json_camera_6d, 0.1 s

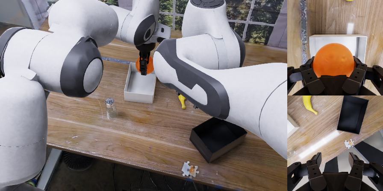R 131 5 870, 1 60 80, 68 58 -45, 57. L 6 -119 1177, -1 60 80, -13 80 -59, 70. Camera 1003, 0 -59 -80
{"right": {"position": [0.131, 0.005, 0.870], "rotation": [0.733, -0.545, 0.408, 0.681, 0.581, -0.446], "gripper": 0.057}, "left": {"position": [0.006, -0.119, 1.177], "rotation": [0.991, 0.108, -0.074, -0.131, 0.796, -0.591], "gripper": 0.070}}

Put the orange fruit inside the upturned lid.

{"right": {"position": [0.131, 0.005, 0.870], "rotation": [0.732, -0.546, 0.408, 0.681, 0.581, -0.446], "gripper": 0.057}, "left": {"position": [0.006, -0.099, 1.211], "rotation": [0.991, 0.109, -0.078, -0.134, 0.798, -0.588], "gripper": 0.055}}
